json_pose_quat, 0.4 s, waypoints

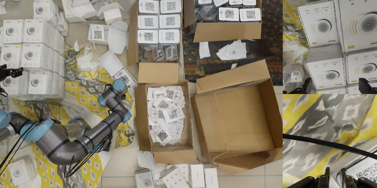R 388 -320 86, 0 0 -100, 96 27 0, 23. L 375 263 441, 49 1 -87, 1 100 2, 88. Camera 250 -476 1529, 10 2 -100, 18 -98 0
{"right": {"position": [0.388, -0.320, 0.086], "rotation": [0.000, -0.602, -0.798, 0.001], "gripper": 0.023}, "left": {"position": [0.375, 0.263, 0.441], "rotation": [0.251, 0.005, 0.968, 0.007], "gripper": 0.088}}

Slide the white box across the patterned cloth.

{"right": {"position": [0.386, -0.310, 0.086], "rotation": [0.001, -0.621, -0.784, 0.000]}}
